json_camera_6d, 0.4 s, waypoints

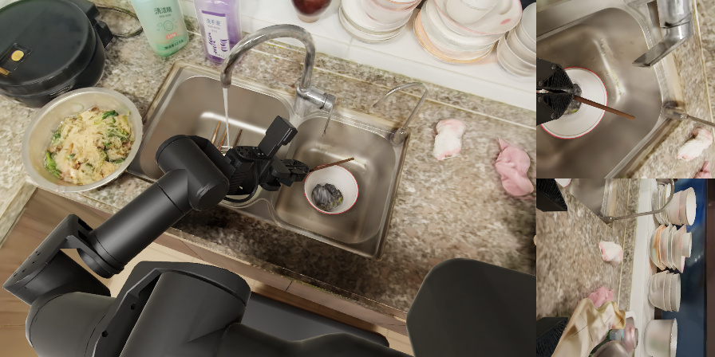R 469 174 628, 12 -76 64, 99 12 -5, 108. L 86 -21 843, 64 -3 77, 58 67 -46, 5. Camera 800, 0 -37 -93
{"right": {"position": [0.469, 0.174, 0.628], "rotation": [0.036, -0.639, -0.768, 0.992, 0.118, -0.052], "gripper": 0.108}, "left": {"position": [0.086, -0.021, 0.843], "rotation": [0.502, -0.740, -0.448, 0.579, 0.672, -0.462], "gripper": 0.005}}

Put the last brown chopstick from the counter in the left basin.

{"right": {"position": [0.469, 0.174, 0.628], "rotation": [0.037, -0.639, -0.769, 0.992, 0.119, -0.051], "gripper": 0.108}, "left": {"position": [-0.007, -0.048, 0.875], "rotation": [0.203, -0.935, -0.292, 0.864, 0.311, -0.396], "gripper": 0.000}}
